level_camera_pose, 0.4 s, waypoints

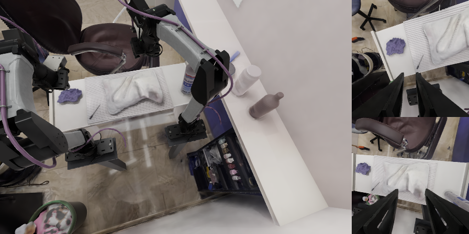R -81 525 518, -26 91 31, 90 12 41, 52. L -384 572 358, -2 96 27, 100 1 3, 22. Camera 780, 12 91 39, 99 -13 0
R480631379474591531590512541052 L404643340498596527600501503022

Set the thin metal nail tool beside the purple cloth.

R447657377476595520591516537050 L410663332500599511598502480023
